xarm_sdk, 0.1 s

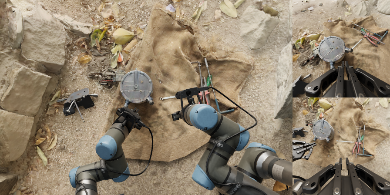R 381 -137 300, 14 0 -99, 0 -100 0, 17. L 443 59 163, 40 -45 -80, -76 -65 -2, 8. Camera 352 33 1439, 11 -3 -99, -25 -97 0
right.set_servo_cartesian([381.0, -137.3, 299.9, -179.8, -8.2, 0.0])
right.set_gripper_position(165)
left.set_servo_cartesian([443.2, 59.4, 163.2, -178.9, -37.2, -50.4])
left.set_gripper_position(81)

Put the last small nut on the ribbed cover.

right.set_servo_cartesian([380.9, -137.5, 300.0, -179.9, -8.2, 0.0])
right.set_gripper_position(162)
left.set_servo_cartesian([458.7, 59.1, 161.2, -179.0, -37.3, -50.2])
left.set_gripper_position(0)
